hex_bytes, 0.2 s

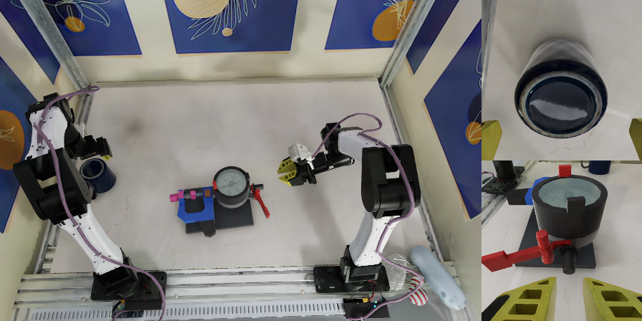R 109 853 453, -92 35 -15, -16 1 99, 17. L -467 863 502, 0 100 -1, 91 0 40, 92. Camera 977, -1 86 51, 100 1 0

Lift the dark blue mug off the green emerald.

800800800800800800D227FA8018588017F67FF000
